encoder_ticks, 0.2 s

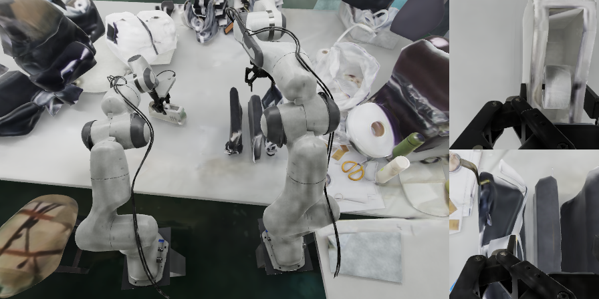R joints 7 25 -5 -72 3 71 6, 557 -264 356, -45 0 -89, 8 100 -4, 85. L joints -2 52 0 -69 -15 114 -63, 723 223 85, -13 -23 -97, -92 40 3, 61. Camera -182 -46 1159, 49 -3 -87, -9 -100 -2
2125,2333,1989,1227,2077,2854,2113,85,2024,2637,2047,1263,1879,3346,1329,61

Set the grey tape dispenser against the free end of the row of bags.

2118,2281,1975,1209,2068,2848,2085,85,1984,2496,2046,1072,1852,3431,1252,21
